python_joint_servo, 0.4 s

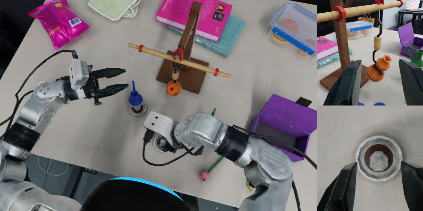R joints -81 -34 67 -7 78 71 4, 237 13 43, 0 36 -93, 97 -25 -9, 39. L joints -22 68 -11 2 -67 -1 -52, 322 142 200, 48 -88 1, -88 -48 -1, 34. Camera 88 -9 693, 36 9 -93, 25 -97 0
right.servo_j([-1.410, -0.589, 1.173, -0.115, 1.354, 1.233, 0.070])
right.gripper.move(0.039)
left.servo_j([-0.383, 1.184, -0.197, 0.035, -1.172, -0.021, -0.916])
left.gripper.move(0.034)

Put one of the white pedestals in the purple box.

right.servo_j([-1.379, -0.554, 1.212, -0.081, 1.301, 1.194, 0.081])
right.gripper.move(0.040)
